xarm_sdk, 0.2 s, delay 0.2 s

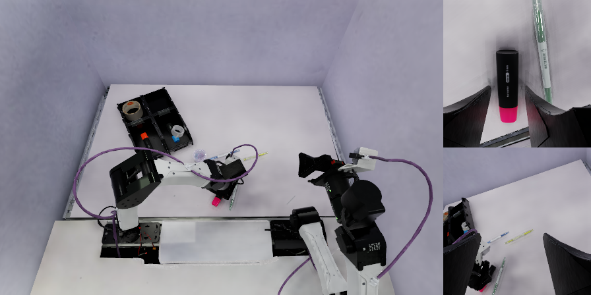R 136 -286 336, 100 4 -9, 1 -93 -38, 82. L 154 -25 21, 32 -18 -93, -50 -87 0, 44. Camera -183 2 942, 51 -3 -86, -2 -100 2
right.set_servo_cartesian([135.9, -286.5, 336.4, -103.4, -67.3, -75.1])
right.set_gripper_position(850)
left.set_servo_cartesian([154.1, -24.5, 21.3, -180.0, -21.7, -29.8])
left.set_gripper_position(456)

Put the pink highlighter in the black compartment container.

right.set_servo_cartesian([135.9, -286.5, 336.4, -103.3, -67.3, -75.2])
left.set_servo_cartesian([154.5, -24.9, 36.9, -180.1, -21.9, -29.7])
left.set_gripper_position(0)
